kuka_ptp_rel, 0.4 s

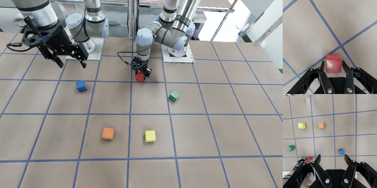R joints 90 -95 98 -97 -87 3, 473 -222 323, 5 6 -100, -4 -100 -6, 88. L joints -119 -97 -134 -38 90 6, 284 63 33, 0 0 -100, -55 -83 0, 66. Camera 814 18 707, -50 6 -87, 2 100 6

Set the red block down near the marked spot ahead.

L: PTP_REL {A1 -0.07, A2 0.15, A3 -0.20, A4 0.23, A5 0.08, A6 -0.05}
L: GRIP(37.6)
